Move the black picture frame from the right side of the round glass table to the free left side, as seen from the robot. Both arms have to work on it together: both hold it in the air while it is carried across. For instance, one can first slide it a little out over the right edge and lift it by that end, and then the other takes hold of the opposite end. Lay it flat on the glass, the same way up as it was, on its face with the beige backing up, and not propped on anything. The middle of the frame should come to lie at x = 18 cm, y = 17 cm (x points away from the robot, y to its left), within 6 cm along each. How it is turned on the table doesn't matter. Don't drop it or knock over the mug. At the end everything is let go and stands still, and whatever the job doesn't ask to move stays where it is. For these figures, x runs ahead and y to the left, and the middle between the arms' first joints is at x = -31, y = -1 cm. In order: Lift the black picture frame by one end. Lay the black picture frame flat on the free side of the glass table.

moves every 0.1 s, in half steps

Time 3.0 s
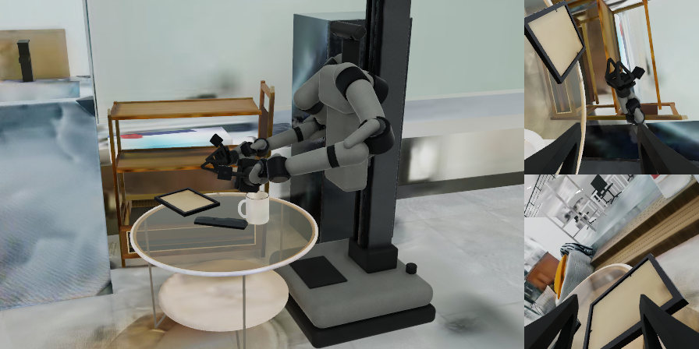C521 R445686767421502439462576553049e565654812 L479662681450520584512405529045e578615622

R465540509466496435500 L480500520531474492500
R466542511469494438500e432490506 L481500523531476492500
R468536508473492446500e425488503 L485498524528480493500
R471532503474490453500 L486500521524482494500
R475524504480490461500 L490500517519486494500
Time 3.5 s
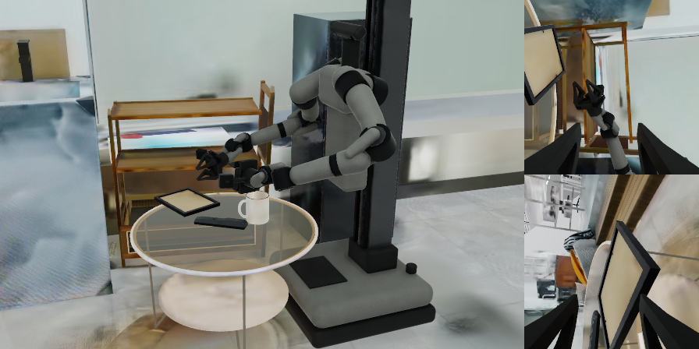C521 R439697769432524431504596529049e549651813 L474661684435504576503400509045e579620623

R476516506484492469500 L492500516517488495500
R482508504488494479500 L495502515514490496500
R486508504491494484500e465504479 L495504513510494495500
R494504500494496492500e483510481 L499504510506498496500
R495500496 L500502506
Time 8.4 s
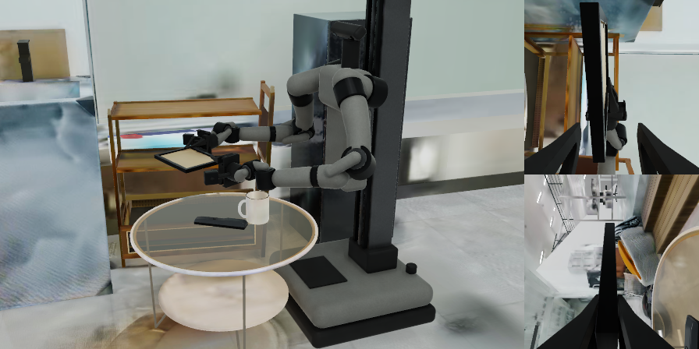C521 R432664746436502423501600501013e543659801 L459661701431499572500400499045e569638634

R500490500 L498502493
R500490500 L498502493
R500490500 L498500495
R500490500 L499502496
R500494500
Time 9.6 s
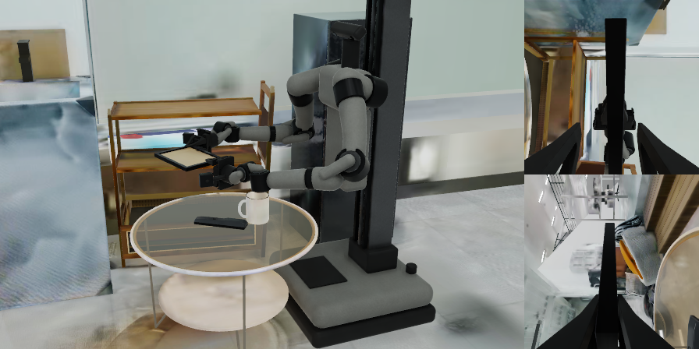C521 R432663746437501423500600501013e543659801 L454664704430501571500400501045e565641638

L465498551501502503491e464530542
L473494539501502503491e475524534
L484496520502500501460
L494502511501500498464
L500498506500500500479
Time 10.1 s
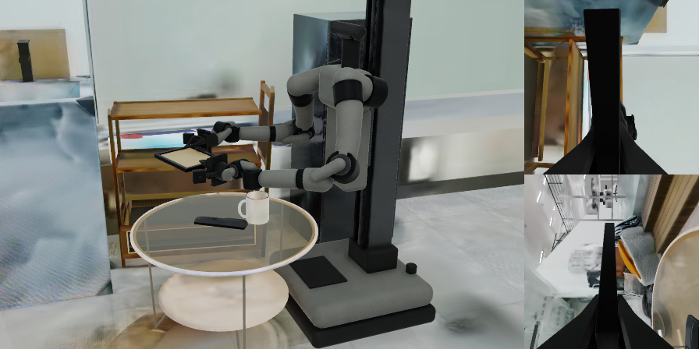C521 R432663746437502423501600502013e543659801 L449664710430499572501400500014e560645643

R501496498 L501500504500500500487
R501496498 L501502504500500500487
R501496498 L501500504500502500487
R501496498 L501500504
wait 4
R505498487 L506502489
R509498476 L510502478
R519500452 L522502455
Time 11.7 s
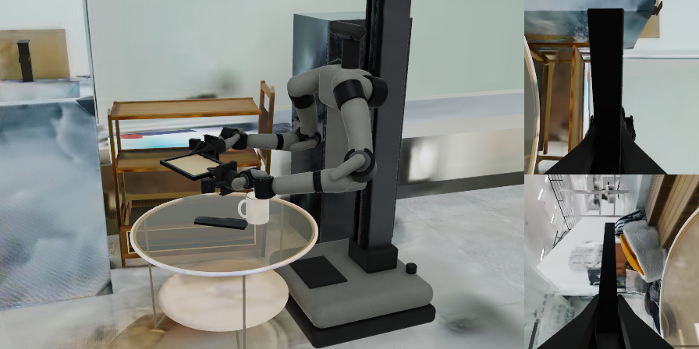C521 R442663722437501422500600501013e548665793 L458663685430499571501400499014e571639633

R547506385501498498490e504508482 L553510387
R547502387e495502490 L552506389498498499490
R549500388502494501490 L551506393
R546500389 L553508394
R545500385 L552506391499498497490
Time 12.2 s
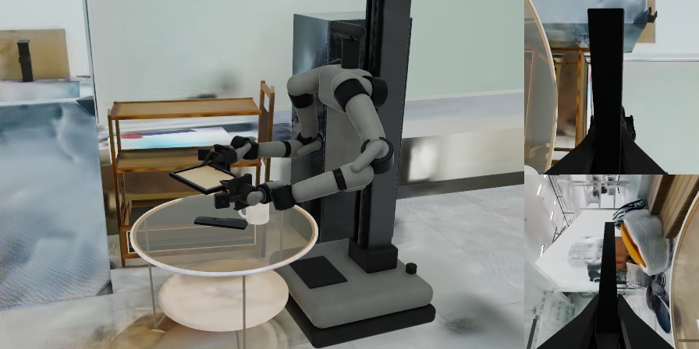C521 R453663694438500421500600501013e548667786 L470664658429499570501400499014e581630625

R545502385e481506459 L552506391
R543504390e475500462 L548506394
R542500394502496501490 L547506398498498499490
R534500410 L539504414
R530498422 L533502427
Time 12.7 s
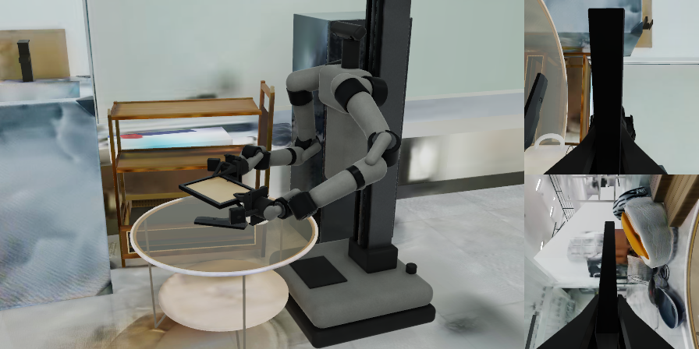C521 R463664671440500420500600500013e545669775 L481664635428499570501400500014e584624623

R519500447 L522502450
R512498462e483496483 L512500466
R503498484502500501531e478492501 L505500487
R502498494502500501531 L501500496
R511504517502500501526
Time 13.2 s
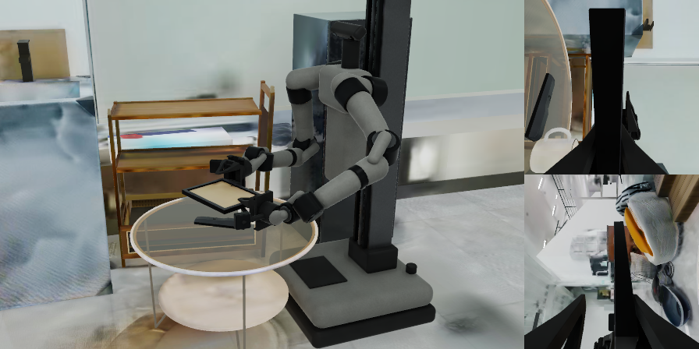C521 R466662662441499419500600499037e542668771 L484665627428500569500400501014e583624622

R523514531504502499507
R543520558 L497508501498498499490
R554522575507502498500e531484592 L497520501
R562520584507500498500e532474607 L500548500492498493490
R562518582509500499500 L502568501489500490490e485512507
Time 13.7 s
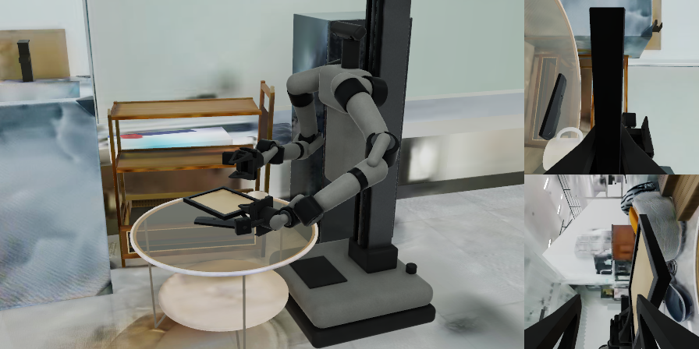C521 R477658677441496419499600496044e549665788 L485672627428507569496400505014e582626623

R558526576510500497500 L496576505489500490490
R548526568510502497500e525458585 L492574506488500492490
R534520548510502497500e502460566 L484560503489500494490
R523520530510500497500 L486558504490500492490
R514522514508500496500 L487546506491500495490
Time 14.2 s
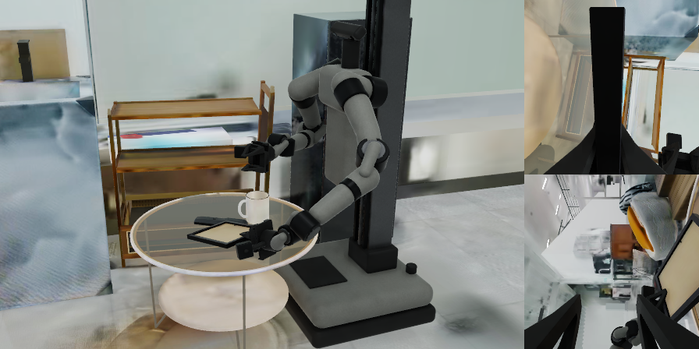C521 R486657688441498420499600498044e553658803 L485693627429523567484403516014e576631626

R506524508507500498500 L487536506492500497490
R502524505507500498500e474480518 L489520502
R503524503507500498500e467476520 L489508500498500499490
R503522503509500499500 L491498501
R500524506509502499500 L496496501
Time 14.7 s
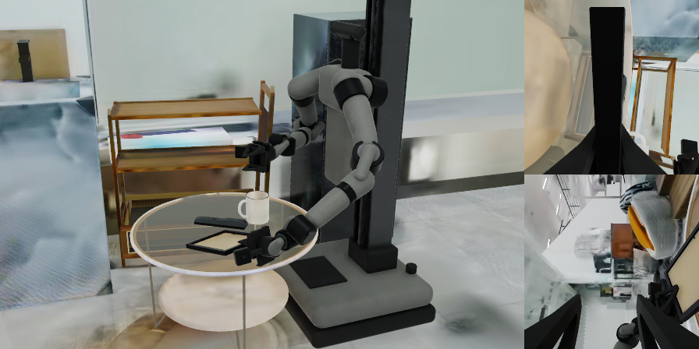C521 R486658689441498419500600497044e550656805 L484699628430526566482404519014e574633628

R502520505507502498500 L497494501
R501514503 L497496501
R499506502 L497494501
L497496501
L497496501
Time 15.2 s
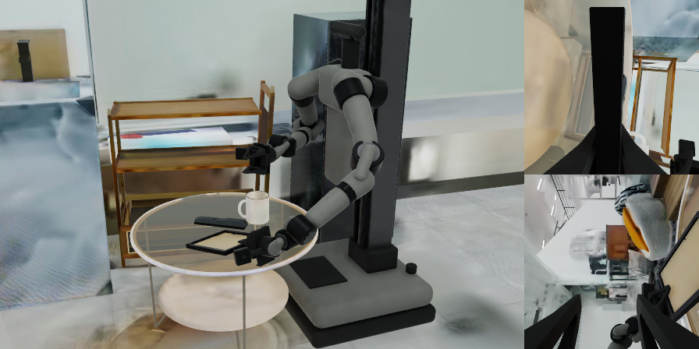C521 R486660689440500420500600500044e550656806 L484699628430526566482404520014e574633628

L497496501
L497496501
L498496499
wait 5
L497500501496502494514
L497498503489502490514
L495504507476504477529
L499512508466506465519
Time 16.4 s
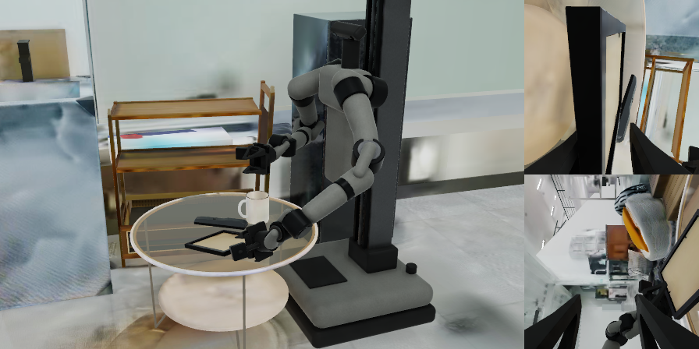C521 R486660689440500420500600500044e550655806 L483698629433536565475407526033e574631627

L501526504461506461519
L495528502460508462510
L497526501467506467507
L496516505475504476500
L507510492485502488500
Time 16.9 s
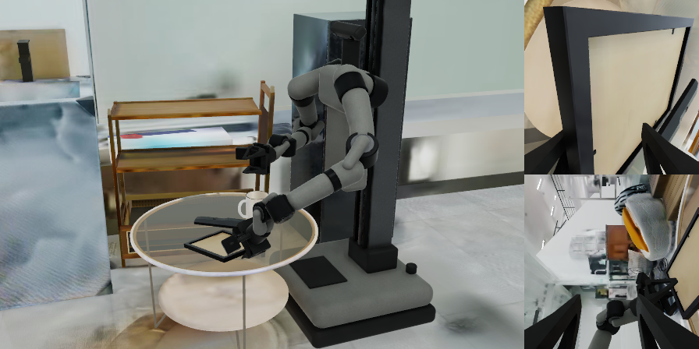C521 R486660689440500420500600500044e550655806 L483705629454573550450432554052e570626626

L519508483495502496500
L525504477
L535504468
L538498460
L542496460
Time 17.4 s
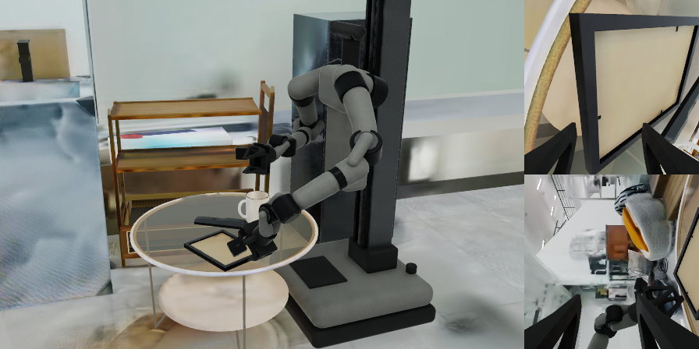C521 R486660689440500420500600500044e550655806 L488704624454574550451432555052e572625625

L546476461e528462482
L543454462e533448480
L535444466
L523440470
L515468488
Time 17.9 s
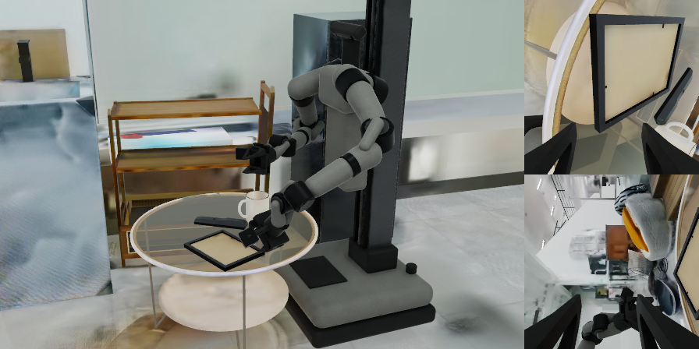C521 R486660689440500420500600500044e550655806 L495693616453574549450432554052e578614621

L513496498
L509508503
L506508506
L507508505
L508508503
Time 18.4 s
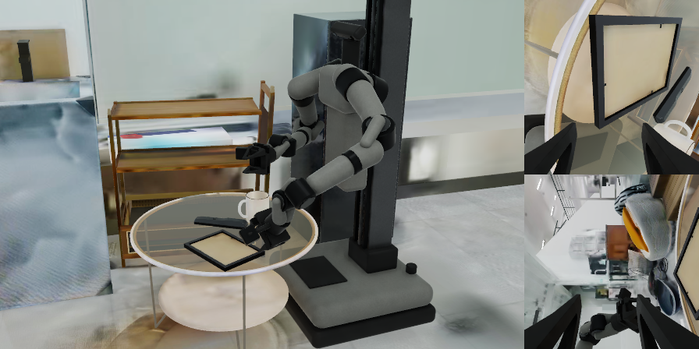C521 R486660689440500420500600500044e550655806 L496691615453574549450433555052e579613621

L505508504
L504506501
L502504501
hold
hold
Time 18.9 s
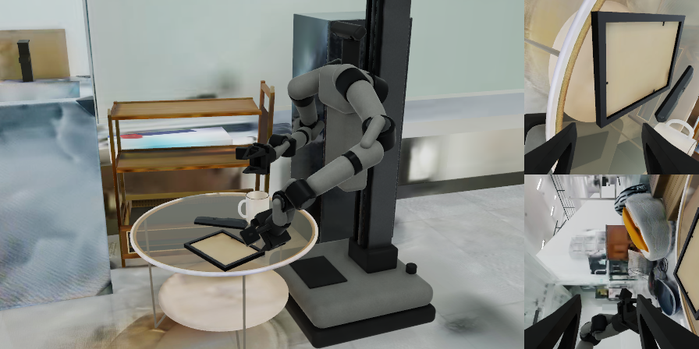C521 R486660689440500420500600500044e550655806 L497692615454574549450433555052e579613621

hold
hold
hold
hold
hold
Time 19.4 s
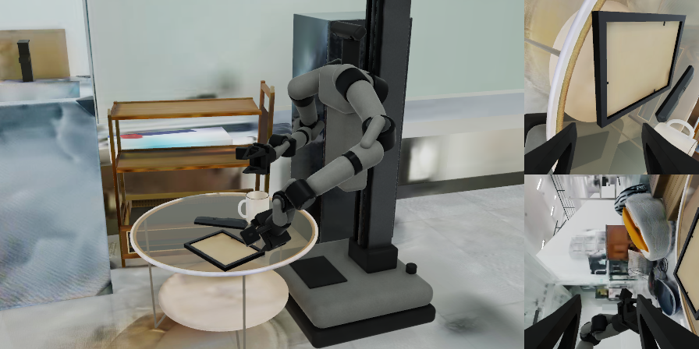C521 R486660689440500420500600500044e550655806 L497692615454574549450433555052e579613621

hold
hold
hold
hold
hold
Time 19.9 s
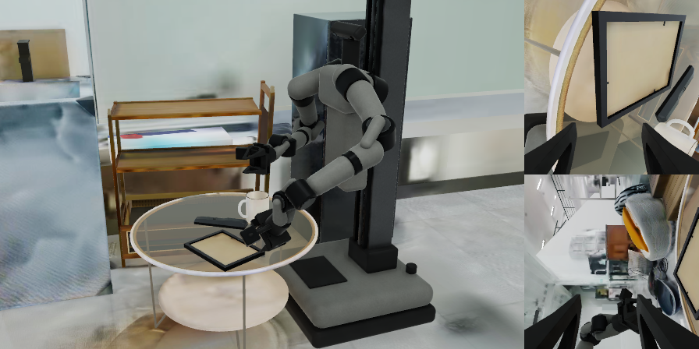C521 R486660689440500420500600500044e550655806 L497692615454574549450433555052e579613621

done
